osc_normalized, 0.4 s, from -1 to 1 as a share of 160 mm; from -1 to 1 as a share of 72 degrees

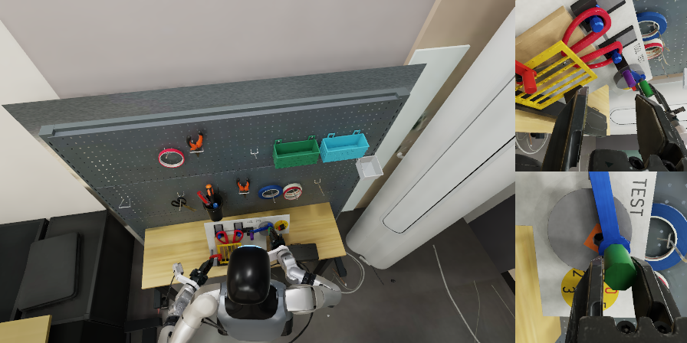R 300 -63 216, 87 36 -35, 35 6 93, 19. L 168 184 215, 88 -42 -21, -3 -50 86, 36. Camera -149 -17 1328, 57 2 -82, 4 -100 0

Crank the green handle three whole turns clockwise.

[-0.056, -0.048, -0.148, 0.000, 0.001, 0.001, 0.83, 0.000, 0.000, 0.000, 0.000, 0.000, 0.000, 0.12]
